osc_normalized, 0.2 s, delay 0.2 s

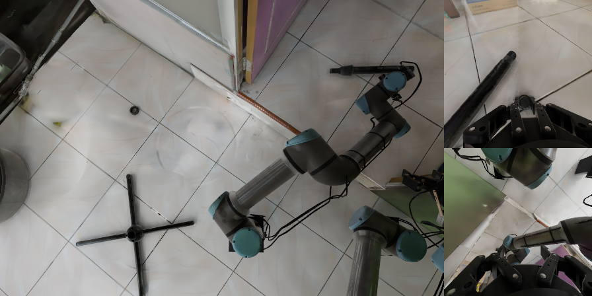R 262 -229 590, 48 0 -88, 1 100 1, 87. L 692 -384 197, 23 -41 -89, -87 -50 1, 31. Camera 196 344 1480, 16 6 -99, 1 -100 -6

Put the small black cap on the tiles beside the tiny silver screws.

[0.000, 0.000, 0.000, 0.000, 0.000, 0.000, -0.99, 0.011, 0.032, 0.169, -0.008, 0.009, 0.006, 0.99]
